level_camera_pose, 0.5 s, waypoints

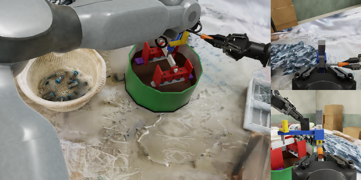R 334 709 707, -89 20 41, 42 0 91, 16. L 236 634 698, 31 66 68, 91 0 -41, 14. Camera 851, 12 82 56, 99 -14 0
R583677427411520541542500591016 L559658425531566568591500459014

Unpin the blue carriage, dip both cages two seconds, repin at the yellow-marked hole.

R581677428411519541542499591000 L559658424531566568591500459000
